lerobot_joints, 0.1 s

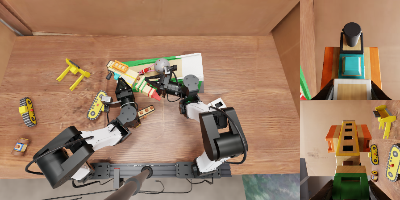R joints 11 104 40 62 -63 91, 361 -24 194, 27 96 0, -4 1 -100, 31. L joints -48 98 34 67 -65 -87, 358 86 199, 96 30 0, 0 -1 100, 31. Camera 53 -33 850, 33 0 -95, -1 -100 0
{"right_j1.pos": 11.4, "right_j2.pos": 104.5, "right_j3.pos": 40.1, "right_j4.pos": 62.2, "right_j5.pos": -62.7, "right_j6.pos": 91.3, "right_grip.pos": 36, "left_j1.pos": -48.3, "left_j2.pos": 98.2, "left_j3.pos": 33.5, "left_j4.pos": 66.7, "left_j5.pos": -64.8, "left_j6.pos": -87.2, "left_grip.pos": 36}

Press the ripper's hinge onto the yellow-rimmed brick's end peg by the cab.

{"right_j1.pos": 11.5, "right_j2.pos": 104.9, "right_j3.pos": 42.3, "right_j4.pos": 60.5, "right_j5.pos": -64.6, "right_j6.pos": 89.2, "right_grip.pos": 0, "left_j1.pos": -48.3, "left_j2.pos": 98.2, "left_j3.pos": 33.5, "left_j4.pos": 66.7, "left_j5.pos": -64.8, "left_j6.pos": -87.2, "left_grip.pos": 0}
